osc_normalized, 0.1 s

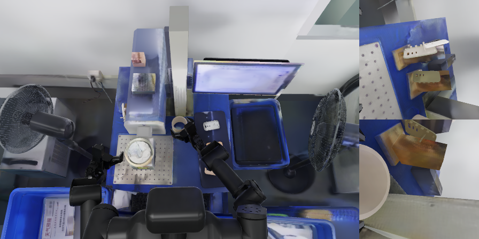R 526 5 42, 73 57 -38, 62 -79 0, 99. L 369 325 113, 77 -27 -58, -33 -94 -1, 107. Camera 61 -22 1340, 35 1 -94, 1 -100 -1

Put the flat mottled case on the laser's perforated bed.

[-0.033, -0.028, 0.075, -0.005, -0.002, 0.005, -1.00, 0.078, 0.016, 0.172, -0.016, -0.023, -0.081, -1.00]
